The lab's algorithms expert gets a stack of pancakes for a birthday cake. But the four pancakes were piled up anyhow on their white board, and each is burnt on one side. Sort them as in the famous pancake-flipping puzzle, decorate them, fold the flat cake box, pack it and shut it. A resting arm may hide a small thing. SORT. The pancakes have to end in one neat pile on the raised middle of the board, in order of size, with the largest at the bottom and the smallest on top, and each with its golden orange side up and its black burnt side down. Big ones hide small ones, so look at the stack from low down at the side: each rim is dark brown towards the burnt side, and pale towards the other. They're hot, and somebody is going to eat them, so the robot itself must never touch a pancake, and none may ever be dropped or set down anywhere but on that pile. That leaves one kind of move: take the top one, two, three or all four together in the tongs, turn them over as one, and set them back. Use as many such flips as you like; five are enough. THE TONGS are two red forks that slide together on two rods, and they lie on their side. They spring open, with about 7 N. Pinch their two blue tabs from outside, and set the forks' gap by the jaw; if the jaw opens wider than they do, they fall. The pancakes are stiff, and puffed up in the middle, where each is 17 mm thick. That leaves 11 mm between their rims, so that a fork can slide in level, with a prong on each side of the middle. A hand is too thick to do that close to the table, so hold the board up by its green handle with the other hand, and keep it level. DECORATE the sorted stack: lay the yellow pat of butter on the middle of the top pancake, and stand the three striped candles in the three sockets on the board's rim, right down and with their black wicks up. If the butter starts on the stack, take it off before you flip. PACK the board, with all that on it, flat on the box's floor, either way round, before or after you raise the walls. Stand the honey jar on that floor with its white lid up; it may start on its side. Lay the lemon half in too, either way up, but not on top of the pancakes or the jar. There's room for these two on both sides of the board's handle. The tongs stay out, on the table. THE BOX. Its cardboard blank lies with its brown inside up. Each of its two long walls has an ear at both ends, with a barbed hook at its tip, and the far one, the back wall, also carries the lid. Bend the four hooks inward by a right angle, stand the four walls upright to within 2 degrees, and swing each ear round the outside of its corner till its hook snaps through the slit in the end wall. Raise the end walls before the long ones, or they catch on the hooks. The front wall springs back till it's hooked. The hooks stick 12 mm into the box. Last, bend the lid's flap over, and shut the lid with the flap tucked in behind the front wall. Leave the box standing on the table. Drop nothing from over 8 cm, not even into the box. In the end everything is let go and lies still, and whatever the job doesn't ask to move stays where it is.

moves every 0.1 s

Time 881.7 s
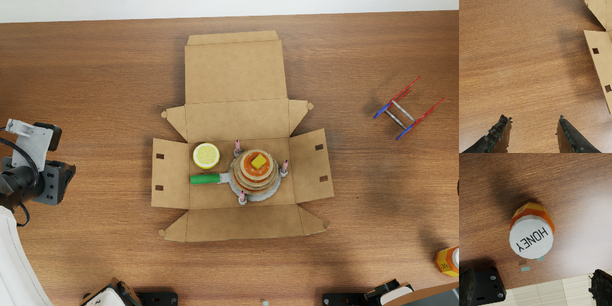C569 R609675267505599513597499475082 L413665304513581558596503474036

R498505496 L503500500501503500500
R498505496 L503503500500502500500
R498505496 L503502499
R498504497 L503502499
R499503498 L503502499
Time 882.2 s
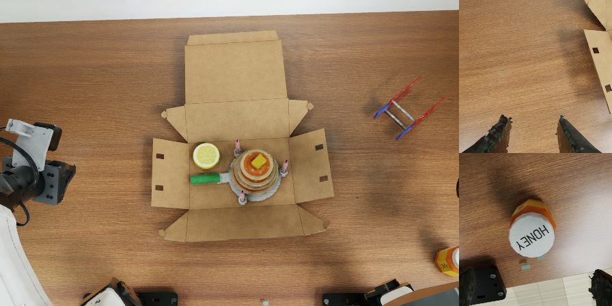C569 R609676266504599512597499475082 L413666305514581557596503474036

R499501498 L503502499
L502502499
L502502499
L502502499
L503502499
L503502499
L502501499
L502500499
L502500499
L502500499
L502500499
L502500499
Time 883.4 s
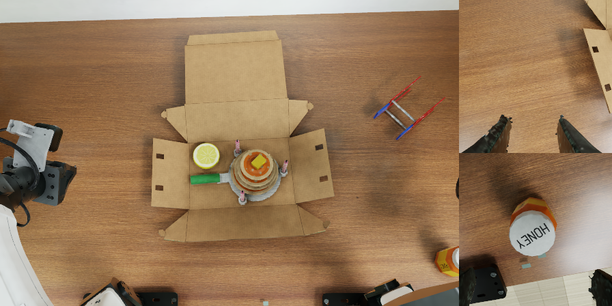C569 R609676266504599511597499475082 L413666304514581557596502474036

hold
hold
L501498500
L501498500
L501498500
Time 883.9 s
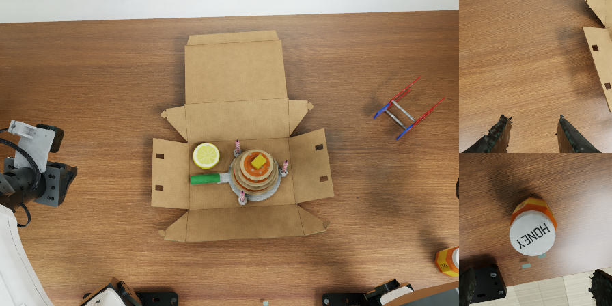C569 R609676266504599511597499475082 L413667304514581557596502473036

R498513503501500500500 L501498500
R496525505502500501500 L501498501
R497531506 L501498501
R499527507
R500522507501500500500 L501498500
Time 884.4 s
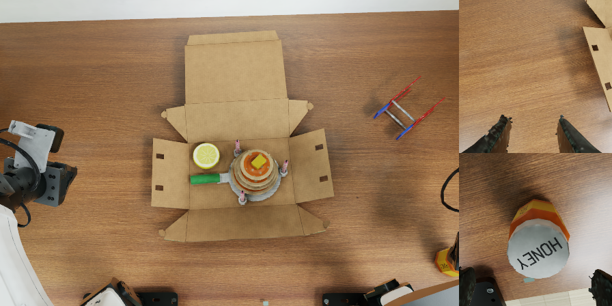C569 R607686266502599510597501475082 L413667304514581557596502473036

R500515506
R500512506
R501512505
R502511505
R501510504
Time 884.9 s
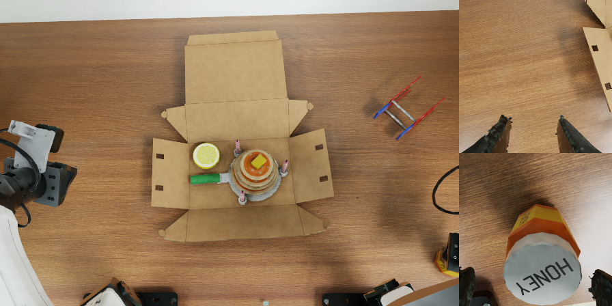C569 R607692266501599510597501475082 L413666304514581557596503473036

R502509504
R502509504
R502506505501500500492
R502502504501500500492
R502500505502500499484
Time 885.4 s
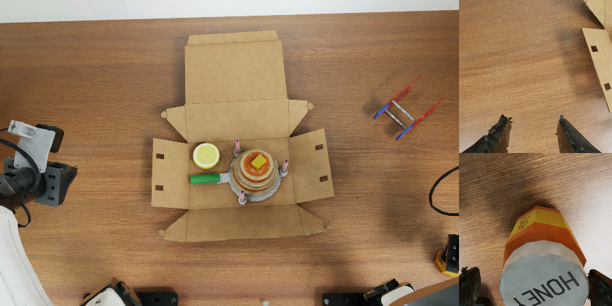C569 R607694266500600510597502475071 L413666304514581557596503472036

R503500505502500499484
R502500505502500499484
R501500505502500499484
R500500505502500500484
R500500505502500500484
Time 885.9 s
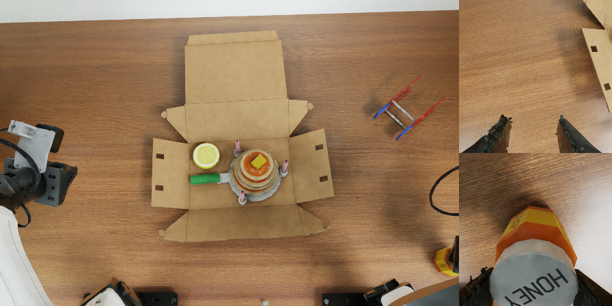C569 R607694266502600510597501474051 L413666304514581557596503472036

R500501505502500500484
R500501505502499500492
R500501505502499500492
R502500504502499500492
R504498504502499499490
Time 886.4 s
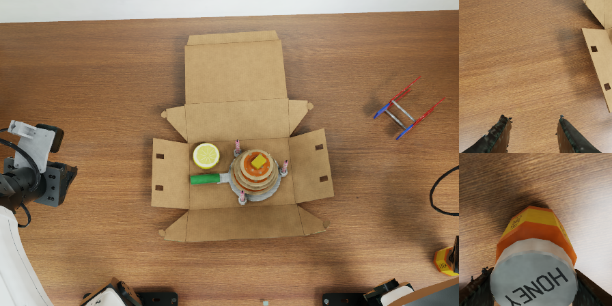C569 R607694266502600510597501474050 L413666304514581557596503472036

R504498504
R504498504
R504499504
R504499504
R504499504
R504498504
R503499504
R503499504
R503499504
R504499504
R503499504
R503499504
R503499504
R506485509503498498490
R508471512505497496490
R510462512505498495484
